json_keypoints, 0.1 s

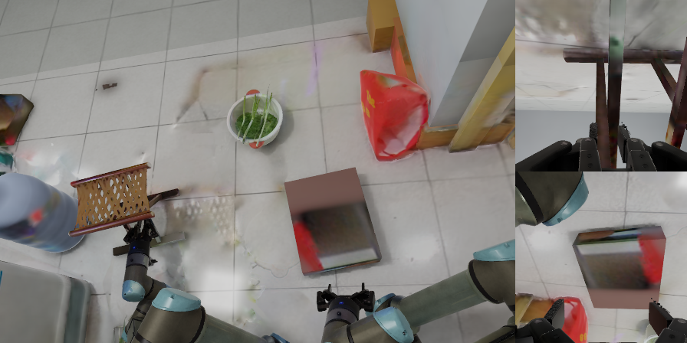R 249 -115 386, 52 -26 -81, 26 96 -14, 87. L 707 552 188, 95 -5 -32, 5 100 0, 25. Camera 140 -46 1503, 43 7 -90, -23 -95 -19
{"right": {"points": [186.0, -83.9, 483.8, 234.8, -166.6, 394.0, 262.5, -63.9, 378.7]}, "left": {"points": [593.7, 557.4, 225.5, 708.5, 574.3, 187.6, 706.3, 529.6, 187.5]}}

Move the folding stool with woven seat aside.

{"right": {"points": [186.1, -83.9, 483.9, 234.7, -166.5, 394.0, 262.5, -63.9, 378.8]}, "left": {"points": [606.4, 558.8, 216.5, 721.8, 595.8, 177.1, 717.6, 510.4, 177.5]}}
